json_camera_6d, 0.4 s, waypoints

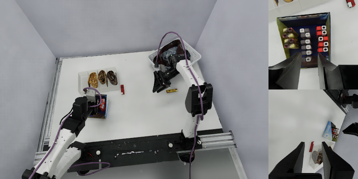R 134 2 927, -69 49 53, -64 -5 -77, 41. L -244 92 926, 14 -44 89, 99 14 -8, 31. Camera 987, -2 -48 -87
{"right": {"position": [0.134, 0.002, 0.927], "rotation": [0.351, 0.868, -0.351, -0.635, -0.055, -0.770], "gripper": 0.041}, "left": {"position": [-0.244, 0.092, 0.926], "rotation": [0.088, -0.887, -0.454, 0.987, 0.140, -0.084], "gripper": 0.031}}

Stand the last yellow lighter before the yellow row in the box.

{"right": {"position": [0.225, -0.013, 1.002], "rotation": [0.721, 0.587, 0.370, -0.218, 0.698, -0.682], "gripper": 0.036}, "left": {"position": [-0.165, 0.011, 0.861], "rotation": [0.496, -0.535, -0.684, 0.721, 0.693, -0.019], "gripper": 0.029}}
